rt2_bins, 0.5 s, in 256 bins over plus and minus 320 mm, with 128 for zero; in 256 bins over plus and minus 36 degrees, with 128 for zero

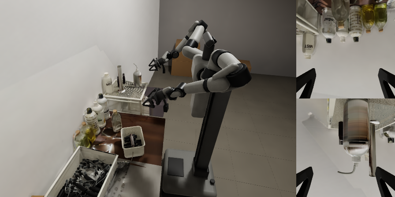R 385 -356 319, 85 14 -51, -17 99 0, 89. L 330 196 353, 82 -18 -54, 21 98 0, 89. Camera 194 1086 982, 12 -82 -56, -99 -14 0

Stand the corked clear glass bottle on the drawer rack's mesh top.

0 122 118 136 127 131 153 0 128 128 128 128 128 128 0
